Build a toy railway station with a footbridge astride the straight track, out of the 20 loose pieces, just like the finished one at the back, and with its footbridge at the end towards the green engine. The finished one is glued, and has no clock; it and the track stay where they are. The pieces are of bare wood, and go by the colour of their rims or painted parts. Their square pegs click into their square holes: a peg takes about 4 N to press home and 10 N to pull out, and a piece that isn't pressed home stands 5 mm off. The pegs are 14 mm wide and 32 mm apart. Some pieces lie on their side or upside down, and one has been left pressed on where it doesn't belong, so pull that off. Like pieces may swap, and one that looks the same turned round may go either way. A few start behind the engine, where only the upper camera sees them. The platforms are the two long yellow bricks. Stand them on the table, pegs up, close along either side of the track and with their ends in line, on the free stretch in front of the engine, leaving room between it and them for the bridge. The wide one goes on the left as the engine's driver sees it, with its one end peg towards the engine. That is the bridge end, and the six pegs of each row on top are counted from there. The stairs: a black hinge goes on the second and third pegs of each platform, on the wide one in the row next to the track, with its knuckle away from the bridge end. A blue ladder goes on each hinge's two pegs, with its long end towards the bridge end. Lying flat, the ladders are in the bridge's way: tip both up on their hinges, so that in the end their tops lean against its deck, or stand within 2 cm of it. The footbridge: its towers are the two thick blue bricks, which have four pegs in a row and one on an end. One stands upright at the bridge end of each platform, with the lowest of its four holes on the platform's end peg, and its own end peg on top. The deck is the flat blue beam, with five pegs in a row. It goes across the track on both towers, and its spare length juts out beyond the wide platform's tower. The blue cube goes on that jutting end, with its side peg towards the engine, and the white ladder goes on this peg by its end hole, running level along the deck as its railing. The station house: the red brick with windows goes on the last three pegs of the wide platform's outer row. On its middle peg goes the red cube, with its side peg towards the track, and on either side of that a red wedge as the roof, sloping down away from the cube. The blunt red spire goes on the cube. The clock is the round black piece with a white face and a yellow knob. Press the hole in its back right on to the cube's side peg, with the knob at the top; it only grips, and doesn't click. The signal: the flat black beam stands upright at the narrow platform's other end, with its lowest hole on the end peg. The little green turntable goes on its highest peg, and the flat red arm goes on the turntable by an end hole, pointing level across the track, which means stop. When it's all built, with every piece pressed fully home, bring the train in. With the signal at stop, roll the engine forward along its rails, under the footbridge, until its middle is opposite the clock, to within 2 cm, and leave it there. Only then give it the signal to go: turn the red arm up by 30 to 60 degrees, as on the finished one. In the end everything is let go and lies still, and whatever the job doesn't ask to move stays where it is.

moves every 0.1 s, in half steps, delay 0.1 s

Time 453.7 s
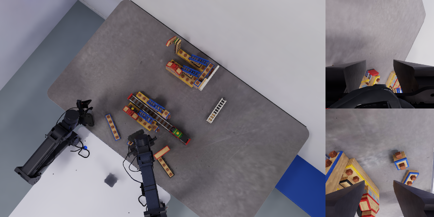C583 R464858252480592534413500451049 L400848303534563570501426567045

R462514520493502497500 L477470539504480499500
R452516530494504495500 L471466548503476500500
R436522534492502496500 L465458560504472502500
R461516518495502496500 L475468540504480502500
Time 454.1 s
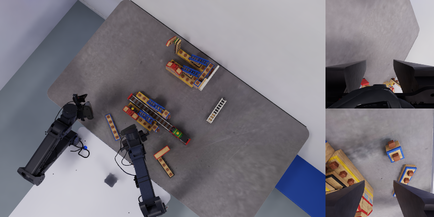C583 R454860257481593531413499451049 L395845311524565572493427568045

R465514520495504496500 L477470536506484501500
R452516530496506495500 L472470540504482502500
R442520532496506495500 L471468546506480501500
R461518518496504495500 L480472534506486501500
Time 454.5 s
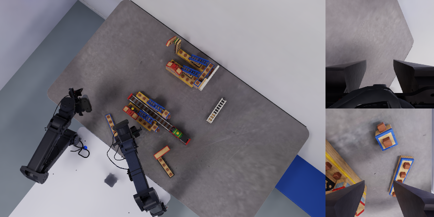C583 R445862262483594530412499452049 L391841317515566573487428568045

R475514516498506497500 L485478523506490501500
R476514518498506497500 L487480519506492501500
R472514516498506497500 L487482519506492501500
R477514512 L489482518506492501500
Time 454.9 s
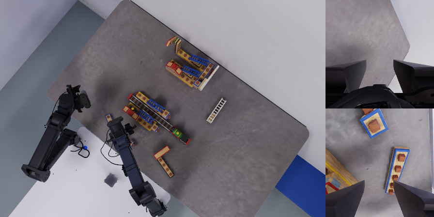C583 R438864266484594529411499454049 L388839320511566574484428567045

R484512509 L492482516507494500500
R489512508 L491484514507494500500
R490510507 L491484514506494501500
R490510507499502496500 L492484513506494501500
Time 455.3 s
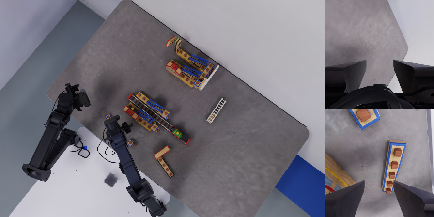C583 R434865268484594529411499455049 L387839322510566574483428567045

R490512507 L492484513506494501500
R490512507 L492484513506494501500
R495510504 L493486510504494499500
R500508500 L494486509504496499500
